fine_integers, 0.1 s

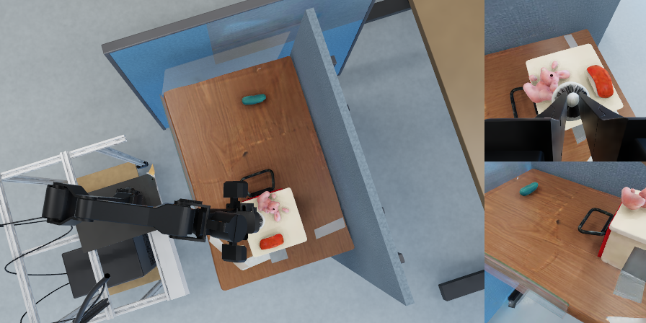R 311 -146 188, 61 -24 -76, -35 -94 1, 10. Camera 300 -86 1290, 3 8 -100, 95 -33 0
31143,-14630,18761,27787,-4882,10337,983

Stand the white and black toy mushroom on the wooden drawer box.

30954,-16284,15964,27897,-5746,9564,359
